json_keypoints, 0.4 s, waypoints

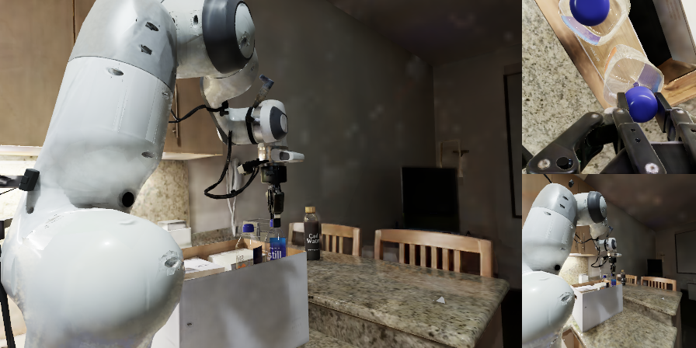R 570 257 342, -1 -1 -100, 60 80 -1, 30. Camera -91 -343 460, 71 70 3, 70 -71 -4
{"arm": {"points": [571.9, 258.2, 462.5, 555.5, 237.2, 342.8, 585.4, 277.5, 342.2]}}

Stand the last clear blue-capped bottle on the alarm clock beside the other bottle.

{"arm": {"points": [576.4, 259.2, 455.8, 569.6, 250.6, 335.9, 581.6, 266.6, 335.7]}}
